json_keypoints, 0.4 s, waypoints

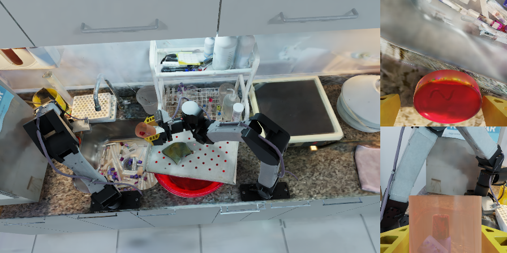R 195 145 235, -17 99 0, 98 17 9, 50. L 296 535 18, -5 10 -99, -92 -38 1, 72. Camera -197 -5 967, 48 -1 -88, -6 -100 -2
{"right": {"points": [215.2, 26.6, 235.7, 160.7, 139.1, 232.1, 229.3, 150.8, 238.5]}, "left": {"points": [301.6, 522.9, 137.5, 253.4, 517.1, 18.5, 338.6, 552.1, 17.9]}}

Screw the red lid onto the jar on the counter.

{"right": {"points": [215.2, 26.6, 235.6, 170.7, 140.8, 232.9, 219.4, 149.1, 237.4]}, "left": {"points": [297.4, 521.7, 134.7, 263.3, 522.1, 15.8, 318.4, 544.8, 15.1]}}
